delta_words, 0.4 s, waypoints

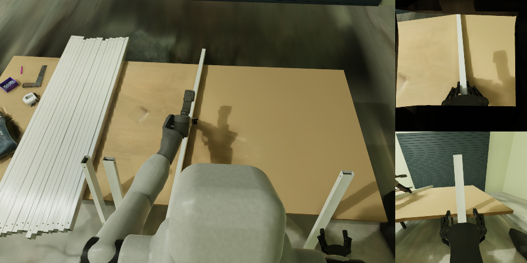R 479 1015 235, 7 -12 99, 100 0 -7, 71. L -38 1041 747, 10 74 67, 99 1 -15, 18. Camera 1072, 0 84 55, 100 0 0

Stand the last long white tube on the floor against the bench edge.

R right 0 open 1 L left 82 up 7 near 141 cw 2 close 18
